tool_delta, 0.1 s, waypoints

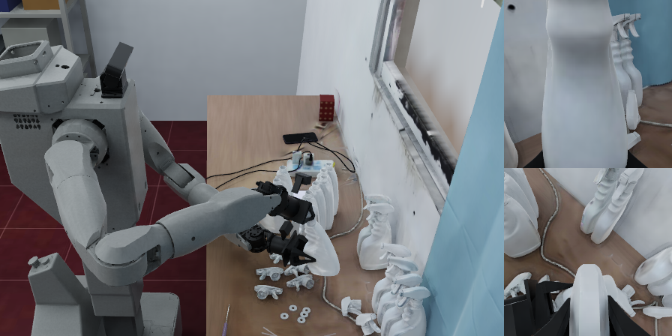R 164 1102 1365, 60 67 45, 71 -18 -68, 27. L 196 1266 1374, 87 -12 -48, -46 14 -88, 36. Base. Camera 1404, 0 56 83, 100 0 0

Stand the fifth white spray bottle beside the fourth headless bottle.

R505502496505501491473 L504498501496501500464 B500500500
